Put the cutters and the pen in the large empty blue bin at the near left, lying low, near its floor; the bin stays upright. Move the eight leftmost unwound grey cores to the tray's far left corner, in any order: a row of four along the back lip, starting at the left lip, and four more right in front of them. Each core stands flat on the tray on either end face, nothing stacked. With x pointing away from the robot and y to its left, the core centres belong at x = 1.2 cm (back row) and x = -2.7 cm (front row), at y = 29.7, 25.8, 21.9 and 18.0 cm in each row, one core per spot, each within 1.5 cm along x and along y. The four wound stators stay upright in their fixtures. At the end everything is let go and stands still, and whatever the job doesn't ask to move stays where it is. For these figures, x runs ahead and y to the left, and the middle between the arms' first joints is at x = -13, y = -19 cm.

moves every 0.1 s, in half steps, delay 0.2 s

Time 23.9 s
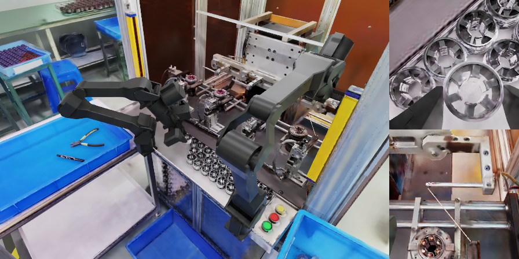C540 R598600401553565554571500430087 L495653420553584505509501400031

L448496621502438499490
L456496574500460500490
L444496577500458500490
L418498597500448500490
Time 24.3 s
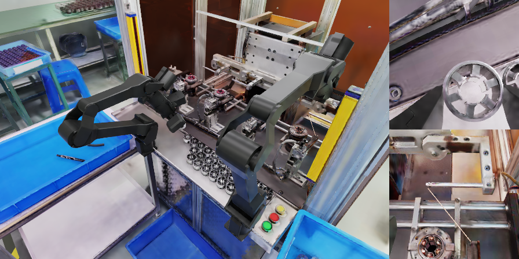C540 R598600401553565554571500430087 L487652440548585524543502410031

L395496614502438499490
L389496605502438499490
L386496603501434497490
L381498602502430499490
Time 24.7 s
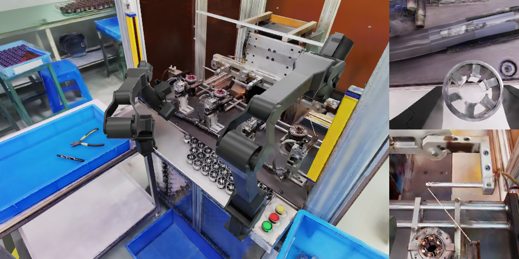C540 R598600401553565554571500430087 L468652460533585540576501435031

L381496602503428501490
L393502590500430500490
L405506581500436500490
L436520554500456500490
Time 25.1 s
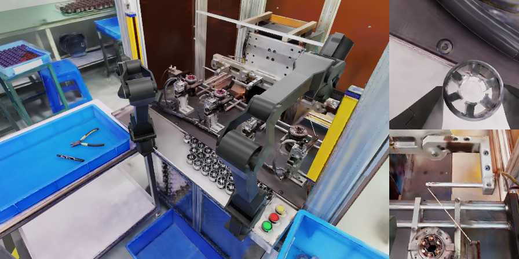C540 R598600401553565554571500430087 L445653479511585551598500478031

L462532532500474500490
L486542513500490500490
L495542504
L500530500
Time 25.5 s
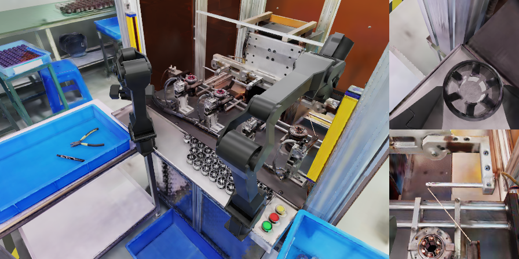C540 R598600401553565554571500430087 L436659486500586552600500500031

L500514500
L500506500500500500514
L500504500500500500513
L500502500500500500513
